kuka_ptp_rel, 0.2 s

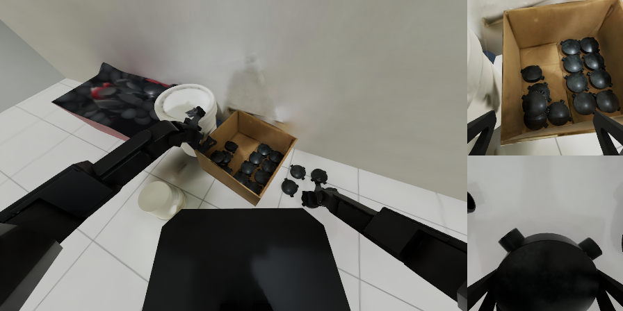R joints -7 38 48 -57 -62 -17 31, 377 -401 32, 15 -7 -99, -15 -99 5, 90. L joints 29 -41 -46 99 47 -6 -47, 568 141 372, 50 -50 -70, -72 -70 -1, 99. Torso joints 308. Base. Camera 220 25 798, 51 1 -86, -1 -100 -1

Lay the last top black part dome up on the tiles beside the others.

R: PTP_REL {A1 -0.20, A2 -0.17, A3 0.01, A4 0.56, A5 -0.17, A6 0.63, A7 0.03}
R: GRIP(100.0)
L: GRIP(100.0)
